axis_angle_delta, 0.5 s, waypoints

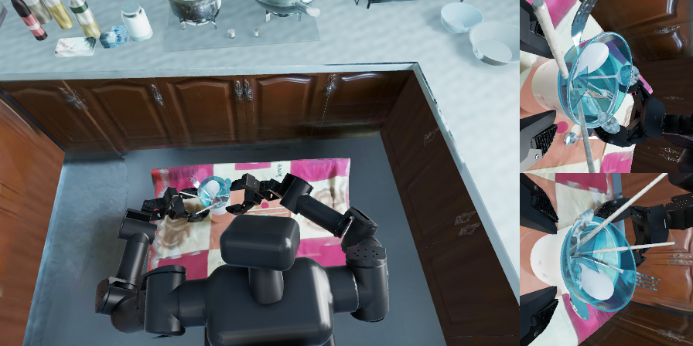R 445 131 117, 13 84 -52, 99 -15 1, 73. L 437 214 119, 29 -81 -51, -94 -33 -1, 71. Camera -87 8 1336, 47 -2 -88, -8 -100 -2

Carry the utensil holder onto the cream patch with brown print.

right position: -2.4 -18.3 0.8; rotation: 0.42 0.08 -0.91 3.9; gripper: 6.7
left position: -1.7 -20.0 0.9; rotation: -0.15 -0.04 -0.99 5.3; gripper: 6.7
